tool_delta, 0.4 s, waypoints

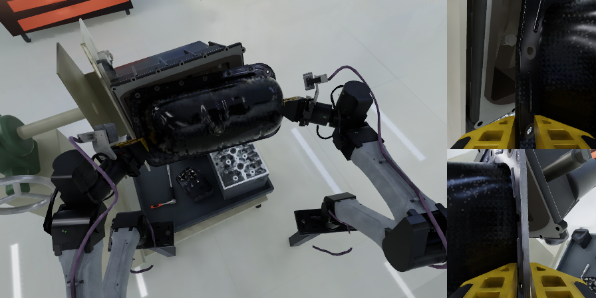R 143 551 430, -94 7 33, 30 64 71, 9. L -221 546 311, 38 28 88, 86 -46 -22, 14. Camera 1353, -1 88 47, 100 2 0

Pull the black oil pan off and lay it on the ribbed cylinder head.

R516464475499507495491 L522530488493500503486
